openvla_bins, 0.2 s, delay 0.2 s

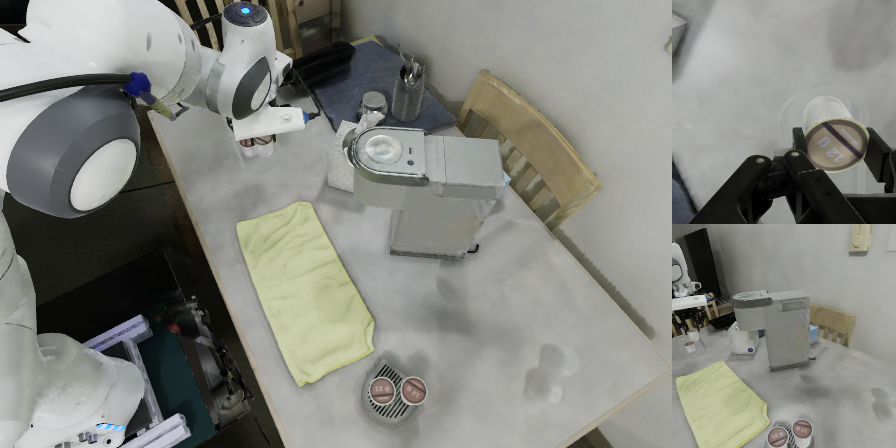R -168 -197 985, -7 39 92, -97 20 -16, 46. Camera 888, 0 -52 -86

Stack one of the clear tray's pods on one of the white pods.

138 146 117 128 138 143 17
